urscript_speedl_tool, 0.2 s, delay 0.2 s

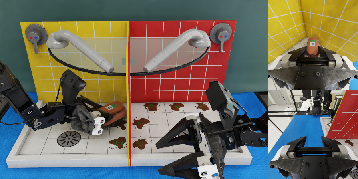R 55 377 362, -95 31 0, 0 -1 100, 61. L -85 445 601, 72 34 60, 64 0 -77, 44. Camera 508, 0 52 85, 100 0 0

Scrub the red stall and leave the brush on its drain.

speedl(in_tool([0.000, 0.000, 0.000, 0.00, 0.00, 0.00]), a=5) # right
rq_move(0) # right
speedl(in_tool([0.017, -0.045, 0.049, 0.16, 0.00, -0.06]), a=5) # left
rq_move(255) # left
